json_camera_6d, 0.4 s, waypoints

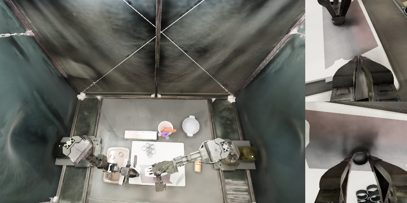R 26 449 1130, -2 45 89, -99 9 -7, 31. L -94 470 1127, 85 37 37, -20 88 -43, 0. Camera 1234, 0 -45 -89
{"right": {"position": [0.026, 0.449, 1.130], "rotation": [0.113, 0.887, -0.447, -0.993, 0.090, -0.071], "gripper": 0.031}, "left": {"position": [-0.094, 0.470, 1.127], "rotation": [0.486, -0.297, -0.822, -0.198, 0.879, -0.434], "gripper": 0.000}}

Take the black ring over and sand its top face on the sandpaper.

{"right": {"position": [0.073, 0.448, 1.133], "rotation": [0.116, 0.888, -0.446, -0.993, 0.104, -0.051], "gripper": 0.014}, "left": {"position": [-0.098, 0.471, 1.131], "rotation": [0.507, -0.280, -0.815, -0.202, 0.881, -0.428], "gripper": 0.000}}
